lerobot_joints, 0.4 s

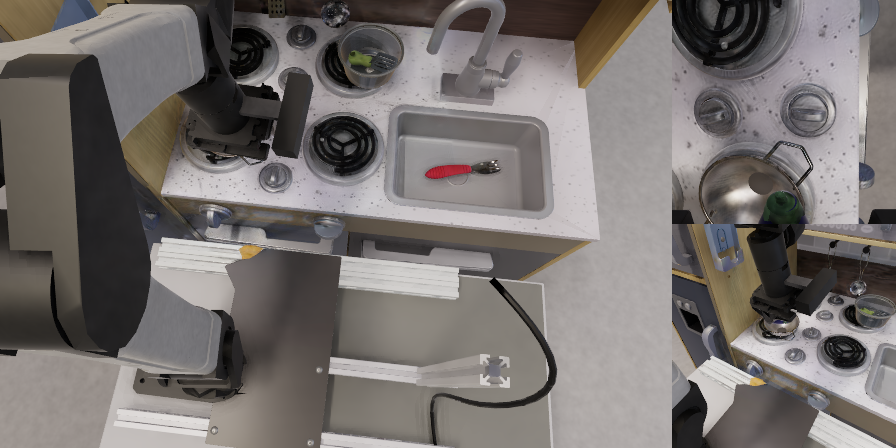R joints 4 92 55 -43 6 100, 311 51 169, 19 -8 -98, -97 10 -20, 32. Camera -4 -143 703, 35 3 -94, 10 -100 0
{"j1.pos": 4.5, "j2.pos": 91.9, "j3.pos": 55.2, "j4.pos": -42.6, "j5.pos": 5.6, "j6.pos": 100.3, "grip.pos": 43}

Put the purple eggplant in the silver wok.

{"j1.pos": 6.3, "j2.pos": 97.4, "j3.pos": 61.4, "j4.pos": -44.8, "j5.pos": 7.0, "j6.pos": 101.7, "grip.pos": 33}
